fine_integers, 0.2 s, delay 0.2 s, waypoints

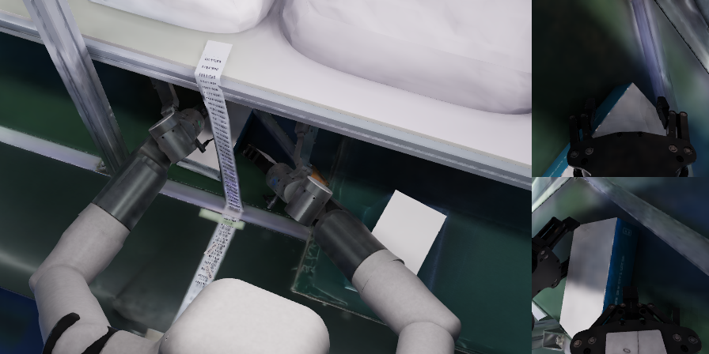R 546 222 17, 52 68 -52, 19 -68 -71, 0. L 601 350 35, 72 14 -68, 59 -65 49, 70. Camera -62 -63 1279, 40 16 -90, 38 -93 0
54575,22240,1676,-22011,529,-7256,0,60061,34980,3470,24141,11997,11432,6980

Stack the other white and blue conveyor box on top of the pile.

55240,23153,1473,-22080,637,-7197,0,59228,35180,3357,24164,11995,11409,6980
